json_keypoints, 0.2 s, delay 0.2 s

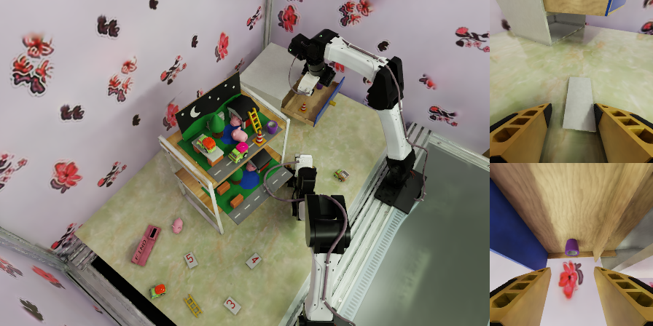R 424 -450 161, 0 -50 -86, 100 -1 0, 57. L 310 -147 12, 51 -75 -43, -83 -56 -1, 59. Camera 119 448 1024, 31 -42 -86, -81 -59 0
{"right": {"points": [423.6, -389.9, 264.4, 385.3, -450.0, 160.5, 461.9, -450.5, 160.8]}, "left": {"points": [248.5, -57.2, 63.0, 276.9, -169.1, 11.5, 342.5, -124.5, 11.9]}}

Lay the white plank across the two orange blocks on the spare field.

{"right": {"points": [423.6, -389.9, 264.4, 384.7, -450.0, 160.5, 462.5, -450.5, 160.8]}, "left": {"points": [247.5, -68.9, 65.3, 275.4, -181.3, 14.7, 341.3, -136.7, 14.4]}}
